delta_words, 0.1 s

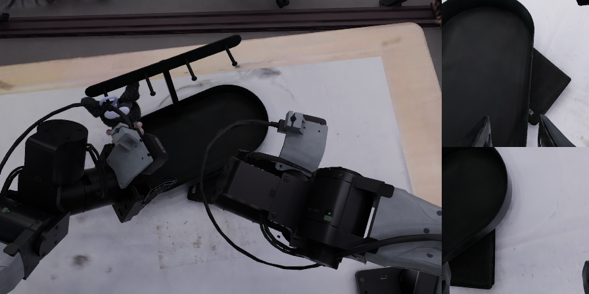R 87 572 122, -2 88 48, 98 12 -18, 98. L -94 597 124, 70 63 32, 53 -16 -83, 37. Camera 696, 0 96 27, 100 0 0

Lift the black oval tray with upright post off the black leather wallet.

R right 2 up 3 away 3 tipaway 2 cw 1 tipright 1 L right 15 down 1 tipaway 2 cw 5 tipright 3 close 1
